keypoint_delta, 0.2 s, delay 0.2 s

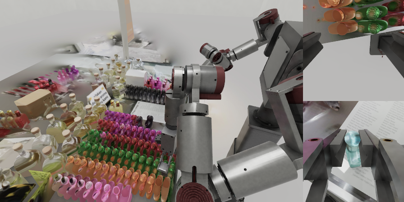R 133 600 783, -62 76 -17, -27 0 96, 16. L 65 533 330, 2 100 1, 42 -1 91, 82. Camera 715, 0 60 80, 100 0 0

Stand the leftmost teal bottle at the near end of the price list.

R500504499496500517505500485 L500500500500500500500500500
